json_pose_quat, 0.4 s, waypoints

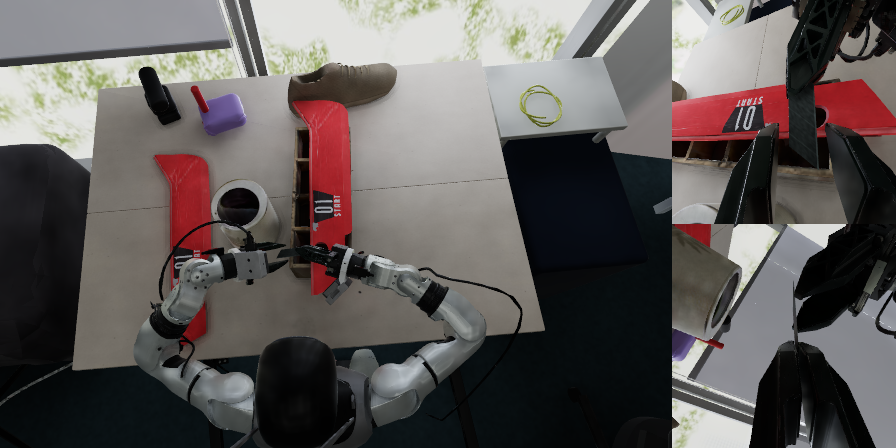R 285 17 239, 35 93 -6, -41 21 89, 2. L 280 57 237, 29 -85 -45, -91 -10 -40, 28. Camera 47 -48 1059, 34 -1 -94, -5 -100 -1
{"right": {"position": [0.285, 0.017, 0.239], "rotation": [0.278, -0.043, 0.727, 0.626], "gripper": 0.002}, "left": {"position": [0.280, 0.057, 0.237], "rotation": [0.198, 0.559, -0.641, 0.487], "gripper": 0.028}}

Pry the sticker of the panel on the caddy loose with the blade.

{"right": {"position": [0.285, 0.018, 0.241], "rotation": [0.276, -0.042, 0.726, 0.628], "gripper": 0.000}, "left": {"position": [0.277, 0.069, 0.243], "rotation": [0.197, 0.571, -0.630, 0.489], "gripper": 0.029}}
